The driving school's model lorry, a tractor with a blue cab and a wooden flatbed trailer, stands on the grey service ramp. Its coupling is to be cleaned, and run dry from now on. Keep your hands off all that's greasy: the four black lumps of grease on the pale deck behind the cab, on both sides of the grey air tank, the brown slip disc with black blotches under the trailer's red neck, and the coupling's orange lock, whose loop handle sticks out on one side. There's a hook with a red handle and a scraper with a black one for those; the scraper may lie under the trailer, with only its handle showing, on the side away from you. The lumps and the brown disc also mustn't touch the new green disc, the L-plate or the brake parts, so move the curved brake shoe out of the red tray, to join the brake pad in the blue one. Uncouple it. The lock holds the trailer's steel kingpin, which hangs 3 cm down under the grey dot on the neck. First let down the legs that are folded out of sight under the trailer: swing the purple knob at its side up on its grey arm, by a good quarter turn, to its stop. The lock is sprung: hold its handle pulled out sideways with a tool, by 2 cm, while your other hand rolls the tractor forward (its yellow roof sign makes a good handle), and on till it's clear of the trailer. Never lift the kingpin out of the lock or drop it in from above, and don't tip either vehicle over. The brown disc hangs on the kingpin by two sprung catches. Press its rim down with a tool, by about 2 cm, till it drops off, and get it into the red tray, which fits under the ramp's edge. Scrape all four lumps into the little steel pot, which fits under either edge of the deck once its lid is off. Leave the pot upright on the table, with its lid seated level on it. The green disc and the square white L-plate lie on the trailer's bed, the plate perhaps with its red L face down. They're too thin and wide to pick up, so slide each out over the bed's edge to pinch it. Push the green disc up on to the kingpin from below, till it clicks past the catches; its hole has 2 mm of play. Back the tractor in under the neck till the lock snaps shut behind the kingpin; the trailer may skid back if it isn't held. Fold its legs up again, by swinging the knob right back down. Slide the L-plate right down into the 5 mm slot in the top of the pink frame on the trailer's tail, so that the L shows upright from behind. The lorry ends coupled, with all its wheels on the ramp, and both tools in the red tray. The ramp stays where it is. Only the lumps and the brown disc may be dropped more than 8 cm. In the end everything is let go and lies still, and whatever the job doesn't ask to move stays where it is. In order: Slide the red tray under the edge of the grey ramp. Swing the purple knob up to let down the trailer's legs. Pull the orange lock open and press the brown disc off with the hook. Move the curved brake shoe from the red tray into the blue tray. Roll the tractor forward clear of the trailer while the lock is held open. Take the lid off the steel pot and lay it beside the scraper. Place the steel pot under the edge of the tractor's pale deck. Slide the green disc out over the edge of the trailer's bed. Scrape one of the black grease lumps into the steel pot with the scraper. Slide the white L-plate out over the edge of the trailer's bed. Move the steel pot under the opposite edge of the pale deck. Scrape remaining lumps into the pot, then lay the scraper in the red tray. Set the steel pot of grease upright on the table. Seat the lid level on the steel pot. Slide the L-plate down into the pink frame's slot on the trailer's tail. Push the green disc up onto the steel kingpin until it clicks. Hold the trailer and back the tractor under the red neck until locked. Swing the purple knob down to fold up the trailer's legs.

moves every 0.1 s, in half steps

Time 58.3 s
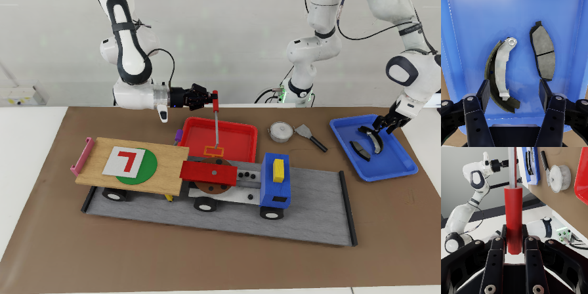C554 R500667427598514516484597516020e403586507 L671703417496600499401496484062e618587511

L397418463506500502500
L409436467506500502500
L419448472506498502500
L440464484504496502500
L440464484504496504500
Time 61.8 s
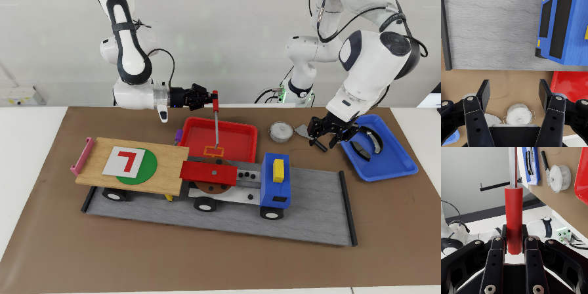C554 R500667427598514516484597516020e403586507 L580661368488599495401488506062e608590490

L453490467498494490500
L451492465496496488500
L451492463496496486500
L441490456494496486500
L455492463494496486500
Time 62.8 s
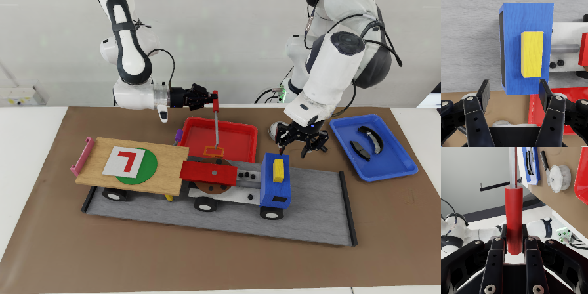C554 R500667427598514515484597516020e403586507 L555658357491599489401493512062e601595478

L479496469492494488500
L485496474492494488500
L489496478492492488500
L491496480492492488500
L493496482494492490500
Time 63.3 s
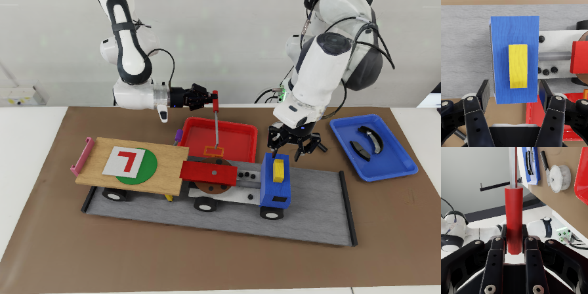C554 R500667427598514515484597516020e403586507 L550657354493599486401495514062e599597475

L495498482494492490500
L495498482494492490500
L495498482494492490500
L498498486494492490500
L504498488494492490500
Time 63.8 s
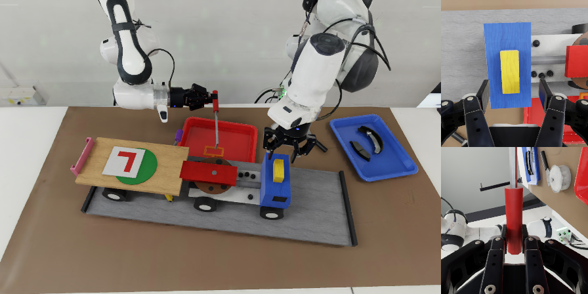C554 R500667427598514515484597516020e403586507 L547657352493599485401495515062e598599473

L510498490494492490500
L512498492496492490500
L512498492496492490500
L510498492496492490500
L512498492496492490500
L512500492496492490500
L512500494496492490500
L512500494496492490500
L510498494496492490500
L510498494496492490500
L510498494496492490500
L512500494496492490500
L512500494496490490500
L508500496498492494500
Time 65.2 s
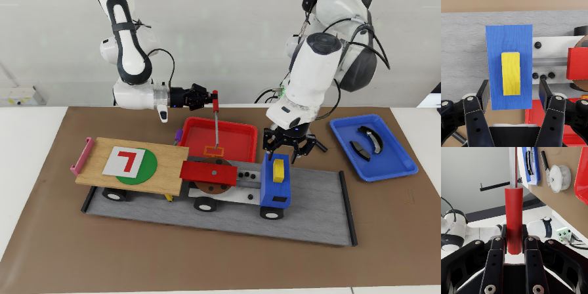C554 R500667427598514515484597516020e403586507 L547657351495599484401497514062e597599473

L508500496498494494500
L510498496498494494500
L510498496498494494500
L510498496498494494500
L510500496498494494500
L510500496498494494500
L508500498498494496500
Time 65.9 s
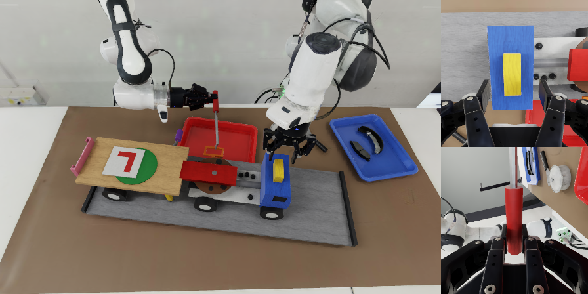C554 R500667427598514515484597516020e403586507 L548657351496599484401498513062e597599472

L506500498498496496500
L506500498498496496500
R498514502 L506518496498496496500
R498528504 L506536494498496494500
R496540506 L508554492498494494500
R496546506 L508568490498494494500
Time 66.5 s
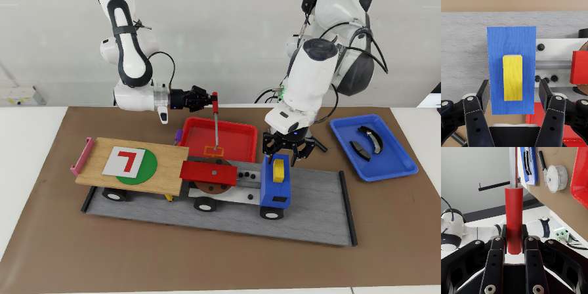C554 R500670427598514516483597516020e403586505 L548661350497599484401499512062e597600471

R494544506 L508566494496496496500
R494540506 L510556496496496496500
R496526504 L512534502496496496500
R496512502 L514516504496496496500
L514506506496496496500
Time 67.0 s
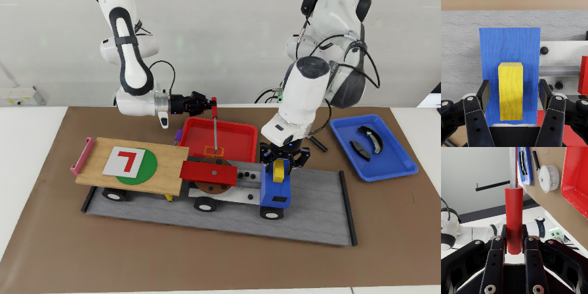C554 R499677428598514516483597516020e405586501 L547669348497599484401499512062e597601470

L514502506496496496500
R500496514 L514502506496496496500
R501496526 L514502506496496496500
R501496526 L514502506496496496500
R503496532 L514502506496496496500
R503492534 L512502508
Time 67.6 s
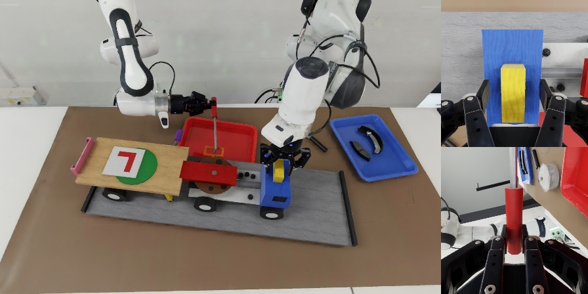C554 R499678429598513516484597517020e405586501 L548669348499599483401500511062e597601470

R503490538 L510500510
R503488534 L508498510
R503488536 L506496510
R503490538 L504496506
R505492540
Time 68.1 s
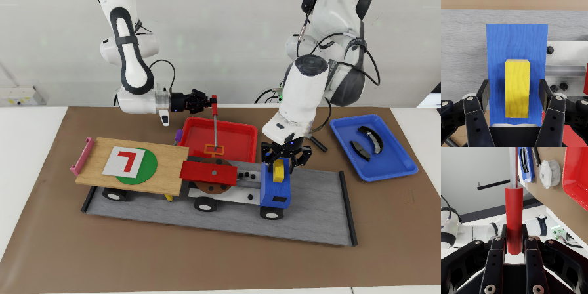C554 R499677432598512515485597517020e404586503 L549669349500598482401501510062e597599472

R505492536
R503492532 L498502498500500500460
R503492526 L496502496500500500460
R503492524 L496500496500500500460
R503494522 L496500496500500500460
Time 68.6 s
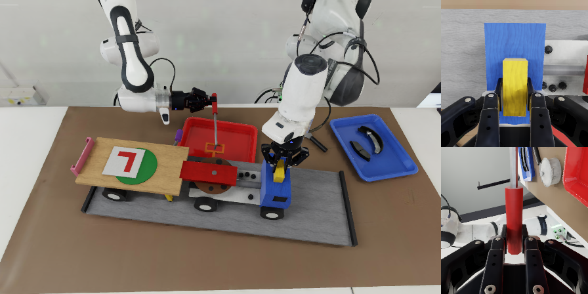C554 R499677434598512515485597517020e404586505 L549669350499598482401501510029e597599472

R503494522 L502502496502500500471
R503494522 L502502496502500500473
R503494522 L502502496502500500473
R503494522 L502502496502500500473
R503494522 L502502496
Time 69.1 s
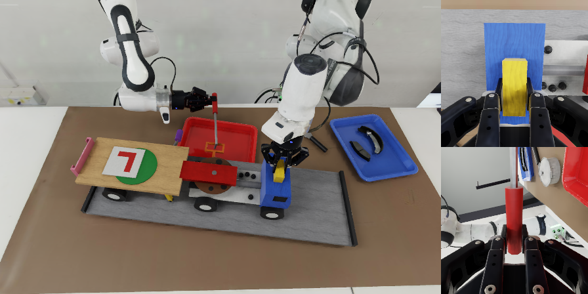C554 R500677435598513515484597516020e403586506 L548669350500598482401502510028e597599472

R502492516 L502502496
R502494510 L502502496
R502496504 L502502496
R502498504 L502502496
R502498504 L502502496
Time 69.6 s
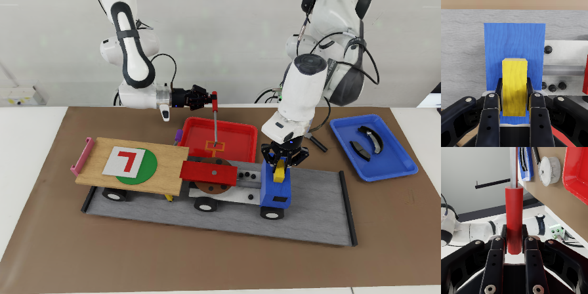C554 R499677436598514515484598515020e402586509 L548669350500598482401502510028e597599472

R502498504 L502502496
R502498504 L502502496
R502498504 L502502496
R502498504 L502502496
R502498504 L502502496
R502498504 L502502496
R502498504 L502502496
R502498504 L500502496
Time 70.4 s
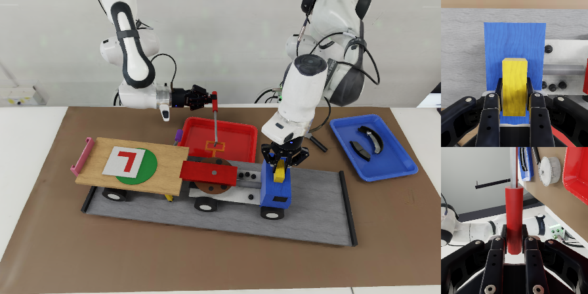C554 R499676436598514515484598515020e402586509 L549669350500599483401502510028e597599472

R502500504 L500502496
R522498503 L520500495
R542498499 L538500491
R558500498 L554500490
R568500496 L566500490
R574502496504494500490 L572500488
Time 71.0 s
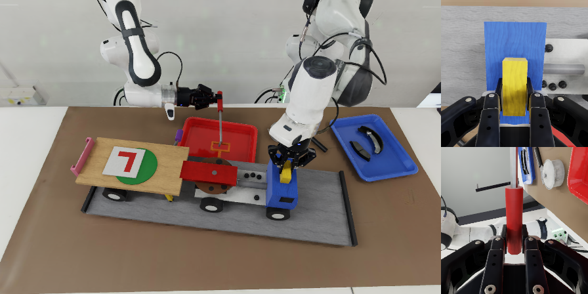C554 R506675435598514512484598515020e403586508 L555669349501599485400502510028e598599471

R578506494504494500490 L572500488
R565508482504494500490 L574500488494502502490
R549510469504492500490 L574498488492502502490
R535510457504494500490 L578498488492502502490
R526510445506496500490 L582498488492502504490
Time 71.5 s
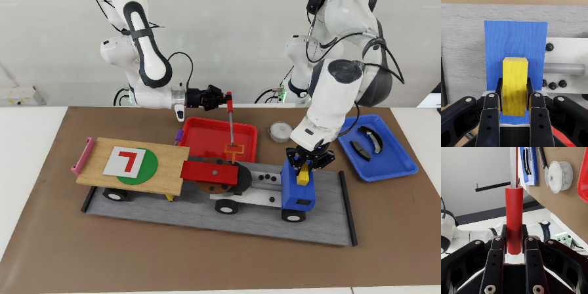C554 R514674433598514514484598514020e407586504 L568669348501599487400502509028e601598472

R526488445506496500490 L582498488490502504490
R528466449506496500490 L582498488490502504490
R525456457 L580498490490502504490
R521454467 L576496490490502504490
R513472474 L550496493490504504490
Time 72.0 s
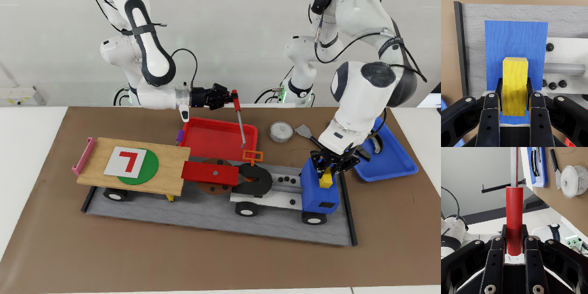C554 R519666428598512515486598516020e408586501 L585669346501599487400503509028e605598473

R505488478 L536496495490504504490
R497502480 L522496497490504504490
R495510480500500506490 L516496498490504504490
R495512480500500506490 L512496498490504504490
R495512480500500506490 L504496500490504504490
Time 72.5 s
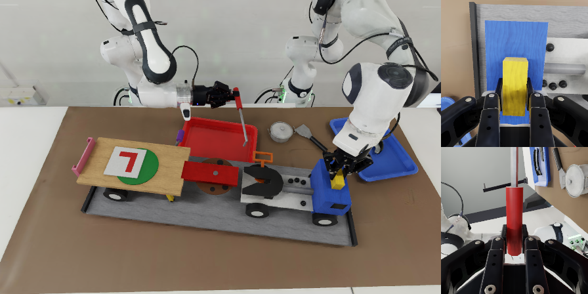C554 R520664428598511516486598516020e408586502 L593669345502599486400503509028e607597473

R495512478500500506490 L504496500490504504490
R495512478500500506490 L504496500490504504490
R495510478 L506496500492504504490
R495508478 L506496500492504504490
R495508478 L508496500492504504490
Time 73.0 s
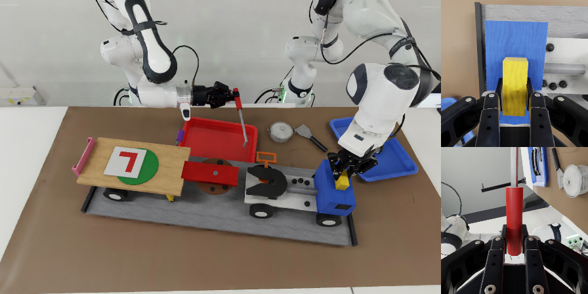C554 R520664428598513516485598516020e408586502 L595669344502599486400503509028e607597473

R495508480 L504496500492504504490
R495508482 L498496502492504504490
R495508482 L492496502492504504490
R495508482 L488496502492504504490
R495508482 L486496504492504504490
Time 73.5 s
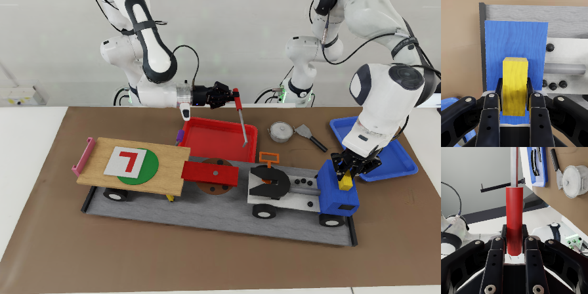C554 R520664427598513516484597516020e408586502 L598669344502599486400503509028e608597473

R496508484 L486496504492504504490
R498508486 L486496504492504504490
R502508490 L486496504492504504490
R502506494 L486496504492504504490
R502506496 L486496504492504504490
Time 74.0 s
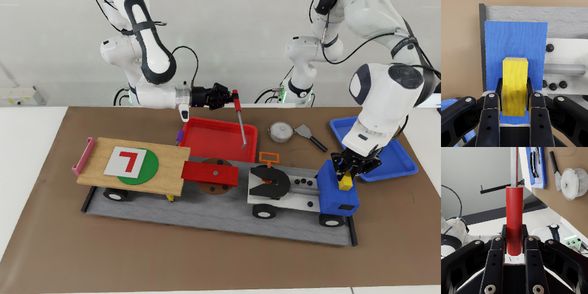C554 R519665426598514515484597516020e408586501 L598669344502599485400503509028e608597474

R502506496 L486496504494502504490
R502506496 L486496504496502504490
R502506496 L486496504
R502506496 L486496504
R502504496 L486496504
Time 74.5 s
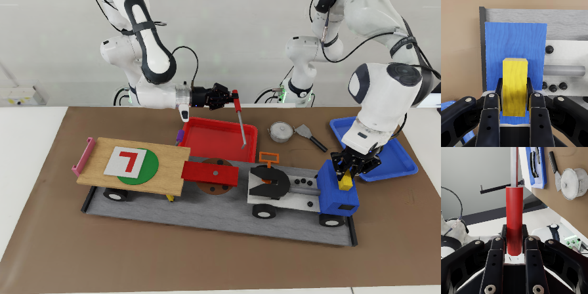C554 R519665426598514515484597516020e408586501 L598669344501598483400503509028e608596475

R502504496 L486496504
R502502498 L486496504
L486496504
L488496504
L494496504
